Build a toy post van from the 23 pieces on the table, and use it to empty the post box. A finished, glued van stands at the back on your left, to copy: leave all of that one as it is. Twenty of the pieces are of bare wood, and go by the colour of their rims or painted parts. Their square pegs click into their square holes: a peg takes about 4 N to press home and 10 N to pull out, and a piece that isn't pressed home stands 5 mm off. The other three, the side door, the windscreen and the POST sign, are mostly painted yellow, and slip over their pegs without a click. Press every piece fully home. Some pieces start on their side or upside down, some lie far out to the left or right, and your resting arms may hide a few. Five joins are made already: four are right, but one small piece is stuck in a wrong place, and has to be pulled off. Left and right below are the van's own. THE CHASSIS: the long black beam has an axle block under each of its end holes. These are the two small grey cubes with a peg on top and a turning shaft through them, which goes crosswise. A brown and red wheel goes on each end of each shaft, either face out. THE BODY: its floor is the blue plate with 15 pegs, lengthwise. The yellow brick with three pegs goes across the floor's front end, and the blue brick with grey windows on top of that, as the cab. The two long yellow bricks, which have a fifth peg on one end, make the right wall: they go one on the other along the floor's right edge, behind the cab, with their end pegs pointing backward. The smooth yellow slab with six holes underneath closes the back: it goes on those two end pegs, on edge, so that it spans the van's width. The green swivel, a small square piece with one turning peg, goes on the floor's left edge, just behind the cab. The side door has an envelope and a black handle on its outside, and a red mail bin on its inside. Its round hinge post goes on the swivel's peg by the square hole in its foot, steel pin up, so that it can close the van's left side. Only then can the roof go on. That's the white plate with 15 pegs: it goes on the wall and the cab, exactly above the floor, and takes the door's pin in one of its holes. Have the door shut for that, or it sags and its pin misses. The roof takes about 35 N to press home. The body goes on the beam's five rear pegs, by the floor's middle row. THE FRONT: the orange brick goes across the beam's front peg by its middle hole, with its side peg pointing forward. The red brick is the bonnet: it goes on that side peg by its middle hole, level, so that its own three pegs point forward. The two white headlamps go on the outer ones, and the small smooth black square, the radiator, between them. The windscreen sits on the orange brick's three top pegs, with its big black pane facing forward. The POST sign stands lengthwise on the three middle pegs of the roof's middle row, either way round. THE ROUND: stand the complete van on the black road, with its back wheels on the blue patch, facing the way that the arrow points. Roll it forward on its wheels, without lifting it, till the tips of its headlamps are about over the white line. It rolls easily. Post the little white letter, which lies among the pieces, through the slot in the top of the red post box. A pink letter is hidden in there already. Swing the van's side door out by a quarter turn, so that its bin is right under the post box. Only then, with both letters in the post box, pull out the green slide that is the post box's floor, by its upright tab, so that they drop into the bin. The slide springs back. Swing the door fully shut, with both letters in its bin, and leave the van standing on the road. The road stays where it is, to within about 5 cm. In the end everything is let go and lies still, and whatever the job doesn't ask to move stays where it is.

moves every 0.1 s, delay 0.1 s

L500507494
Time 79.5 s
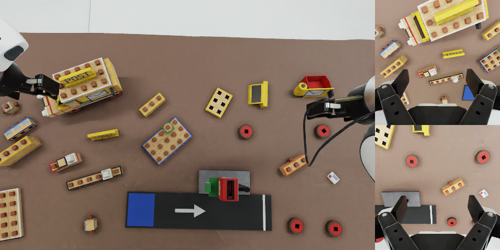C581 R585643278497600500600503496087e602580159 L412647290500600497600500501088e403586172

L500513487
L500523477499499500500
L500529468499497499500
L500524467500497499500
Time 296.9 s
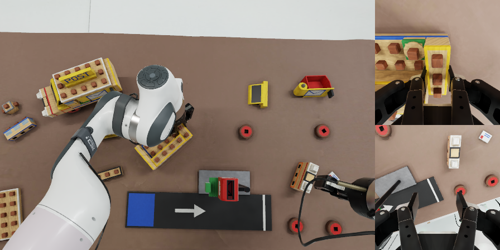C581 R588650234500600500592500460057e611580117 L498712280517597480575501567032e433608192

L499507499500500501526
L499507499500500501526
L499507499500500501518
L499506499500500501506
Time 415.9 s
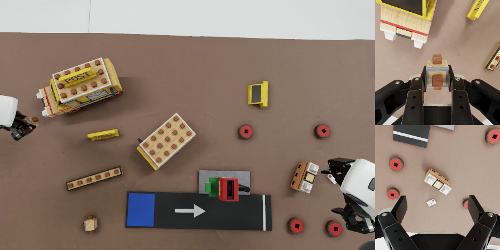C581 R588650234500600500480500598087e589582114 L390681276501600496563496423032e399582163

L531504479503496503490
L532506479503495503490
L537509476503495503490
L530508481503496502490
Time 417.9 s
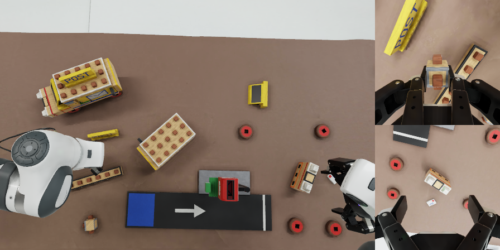C581 R588650234500600500480500598087e589582114 L427709254500600497570498428032e405580157

L504517504502498501490
L504517504503498501490
L504516504503498501490
L504516504502498501490
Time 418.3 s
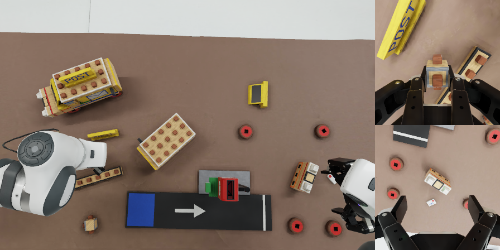C581 R588650234500600500480500598087e589582114 L428712254500600497570498428032e406581159

L504515504502498501490
L504514504502498501490
L504514504502498501490
L504514504502498501490
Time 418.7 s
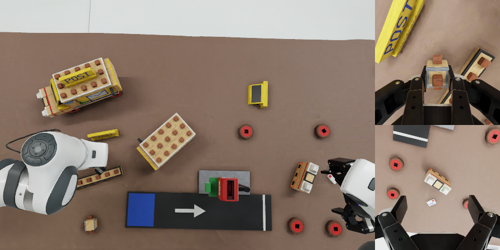C581 R588650234500600500480500598087e589582114 L428714254500600497570497428032e406581160

L503512504503498501490
L503509504503498501490
L503507503503498501490
L503506503502498501490
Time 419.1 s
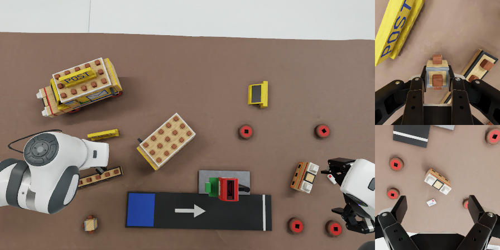C581 R588650234500600500480500598087e589582114 L428716254500600497570498428032e406582161

L503506503502498501490
L503506503502498501490
L503506502
L502505501
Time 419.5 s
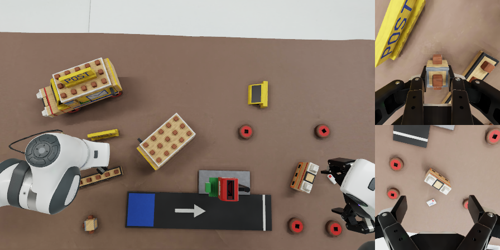C581 R588650234500600500480500598087e589582114 L428716254500600498571499429032e406582162

L501503501
hold
L499500501
L499500501
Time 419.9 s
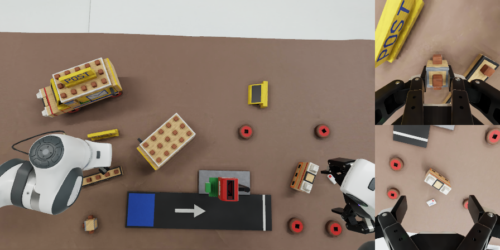C581 R588650234500600500480500598087e589582114 L429717254499600499571499429032e406582162

L500499500
L501499499
L501499499500500500520
L500499499500500500520
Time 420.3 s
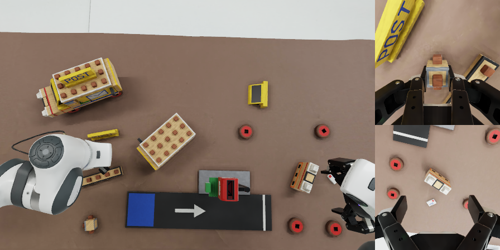C581 R588650234500600500480500598087e589582114 L429717254499600499571499430032e406582162

L500499499500500500520
L500499499500500500513
hold
hold
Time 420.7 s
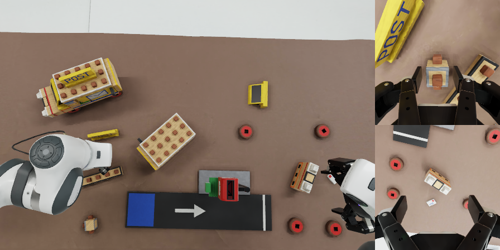C581 R588650234500600500480500598087e589582114 L429717254499600499571499430052e406582162

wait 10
L500489499
L500479499
L500462497500499500500
L499447495499498499500
L497449486499490496473
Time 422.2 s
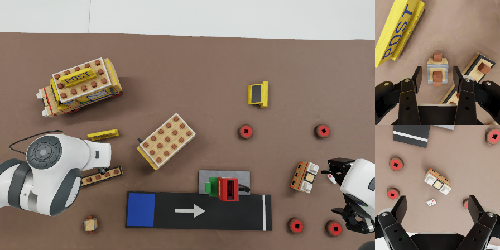C581 R588650234500600500480500598087e589582114 L429713254499600499571500430052e406581159

L495458479500483493473
L493474472500478490475
L490487468499477488490
L490494467498476487500
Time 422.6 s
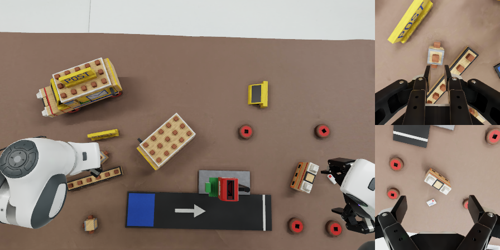C581 R588650234500600500480500598087e589582114 L427702251504600500581497442025e404579149

L491496470498476487500
L493495474499475487500
L495495476499475487500
L495494478499475487500
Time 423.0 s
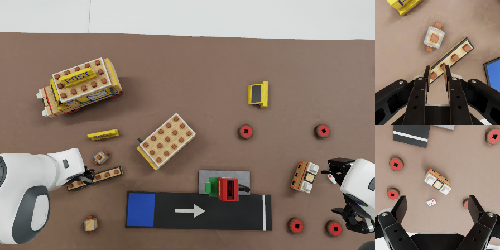C581 R588650234500600500480500598087e589582114 L424702241516599499593484467025e402578140

L496493478498475487500
L496493479498475487500
L496492480497476487500
L497492481497476487500
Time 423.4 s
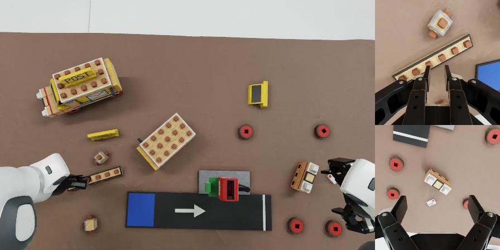C581 R588650234500600500480500598087e589582114 L421702235526596501596474492025e401578133

L497492481496476486500
L498492481495476486500
L499491480494476485500
L500490480493477485500
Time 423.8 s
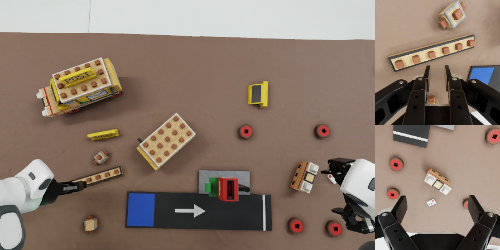C581 R588650234500600500480500598087e589582114 L419703231536593503592465517025e399579128

L500489481493477485500
L501488481492478484500
L501488482492478484500
L501488482492478484500
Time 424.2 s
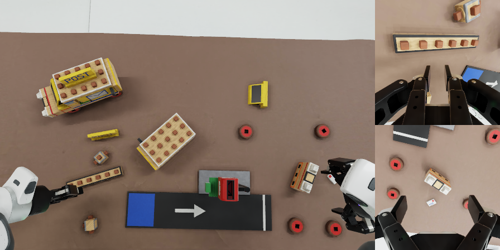C581 R588650234500600500480500598087e589582114 L417703226544590503582458538025e399579124

L501488483492478484500
L501488483491478484500
L502488484491478484500
L502488485490479483500
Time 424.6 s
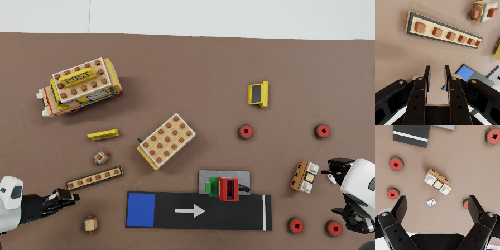C581 R588650234500600500480500598087e589582114 L415704220553585504566455560025e398580121

L502488485490479483500e505504484
L501488485490479483500e506503487
L500489486489480484500
L500489487489480484500
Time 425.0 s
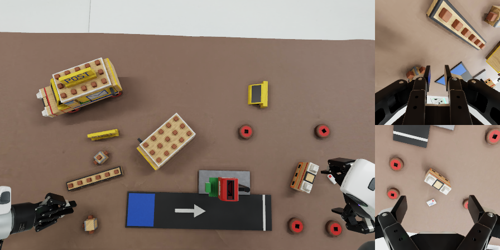C581 R588650234500600500480500598087e589582114 L413704214562578505546458578025e399580120

L501490488489480484500
L500491488488480483500
L500492488488481483500
L498495488487481483500
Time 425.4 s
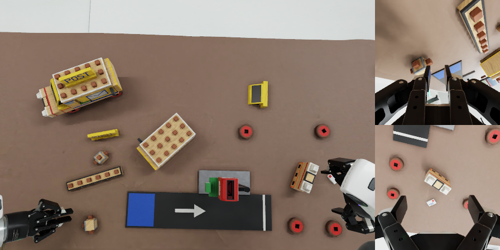C581 R588650234500600500480500598087e589582114 L412705208570571506526467591025e400580119

L497497489486482483500
L496502489485482483500
L495505488484483483500
L496511487483484483500
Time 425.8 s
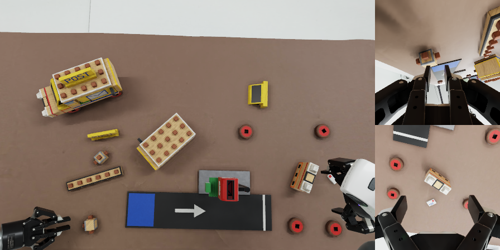C581 R588650234500600500480500598087e589582114 L411705202578562509505479598025e400580121

L497513488483485484500
L498511493488489487500
L503509499492492490500
L507507505496494493500
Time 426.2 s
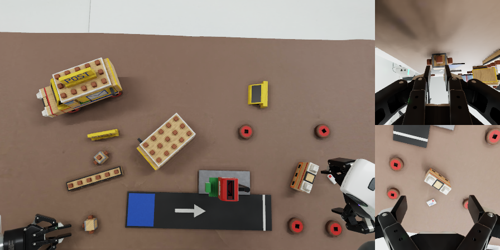C581 R588650234500600500480500598087e589582114 L410710196583555509492496600025e397579128

L509505508498495494500
L509504508499496495500
L508503508500497496500
L508503509501497497500
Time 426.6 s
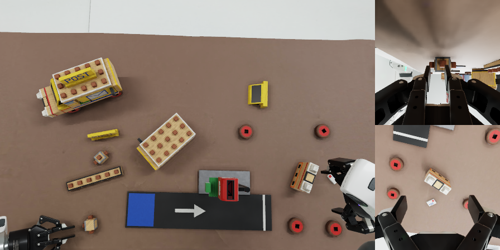C581 R588650234500600500480500598087e589582114 L412712194585552509488501599025e395578133

L508504511502498498500
L509505511502498498500
L509506511503499499500
L506505511503499499500
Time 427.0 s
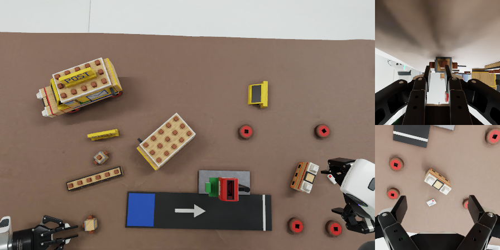C581 R588650234500600500480500598087e589582114 L415713195586550510487503599025e394578134

L503504510503499500500
L501503510504499500500
L501502510504499499500e499500513
L501502510504499499500e499500513
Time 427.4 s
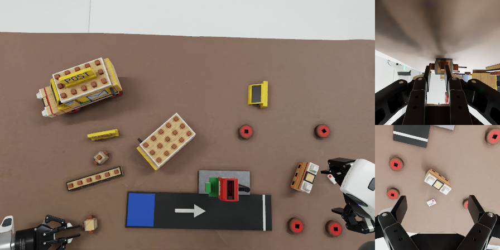C581 R588650234500600500480500598087e589582114 L416714195586551509487504599025e394578135

L500502510504499499500
L498502508503499499500
L497501506
L496500505
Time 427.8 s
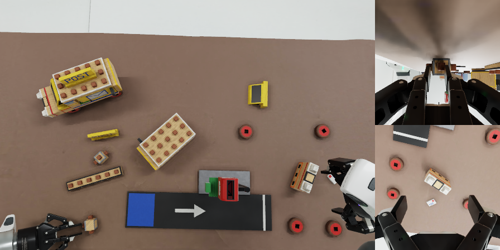C581 R588650234500600500480500598087e589582114 L417714196586550511486501599025e394578137

L497499503
L499499502
L500498501
L501498500
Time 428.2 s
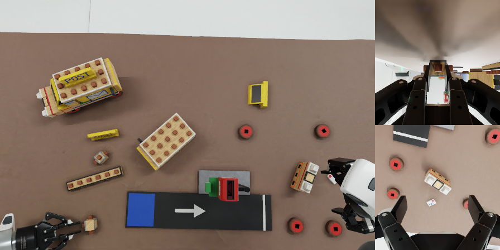C581 R588650234500600500480500598087e589582114 L415715197586550512486500599025e394578139

L502498500
L502498500
L502498500
L501498499
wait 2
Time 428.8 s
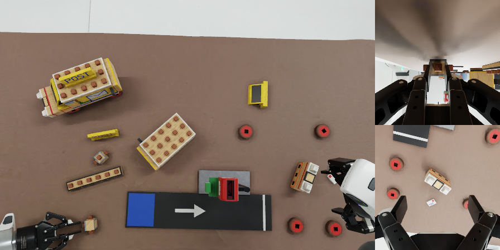C581 R588650234500600500480500598087e589582114 L416714197586549512486500599025e394578139

hold
L502501501
L504503501
L507504501
L509506501
L508506499
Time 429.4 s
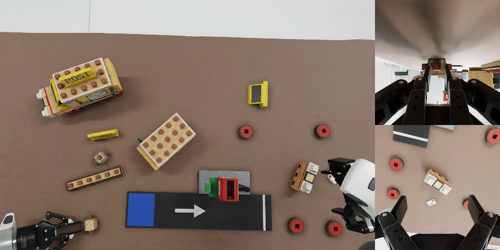C581 R588650234500600500480500598087e589582114 L417714198586549513485500599025e394578139

L507507498
L505506497
L504506497
L504505497
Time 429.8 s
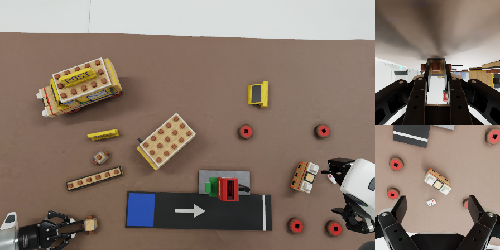C581 R588650234500600500480500598087e589582114 L418714198587548513485500599025e394578140

L504505497
L503505498
L501505498
L499503499
hold
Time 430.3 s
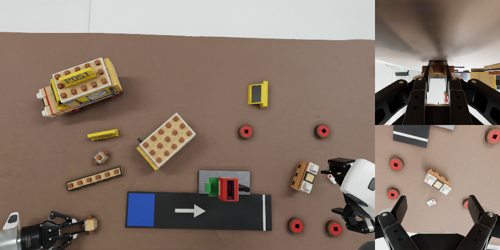C581 R588650234500600500480500598087e589582114 L419715198586549512486501599025e394578140

hold
hold
L499499501500500500475
L499499501500500500475
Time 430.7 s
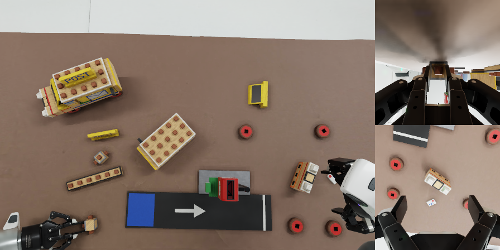C581 R588650234500600500480500598087e589582114 L419716198586550512486501599025e394578140

L499499501500500500476
L499499501500500500487
L499499501500500500487
L500499500500500500487
